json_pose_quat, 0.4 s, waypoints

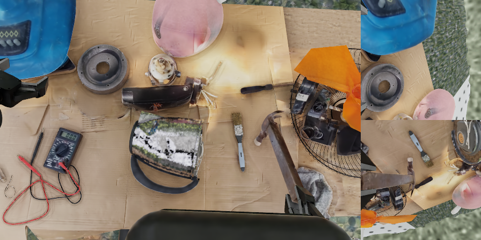R 177 -221 223, 79 -1 -61, 56 -38 73, 26. L 460 428 197, 74 -31 -60, -38 -92 0, 107. Camera 160 37 971, 23 1 -97, 5 -100 0
{"right": {"position": [0.177, -0.221, 0.223], "rotation": [0.250, 0.747, 0.498, 0.362], "gripper": 0.026}, "left": {"position": [0.460, 0.428, 0.197], "rotation": [0.086, 0.876, -0.175, 0.441], "gripper": 0.107}}

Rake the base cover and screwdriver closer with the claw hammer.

{"right": {"position": [0.162, -0.225, 0.213], "rotation": [0.174, 0.845, 0.348, 0.367], "gripper": 0.000}}
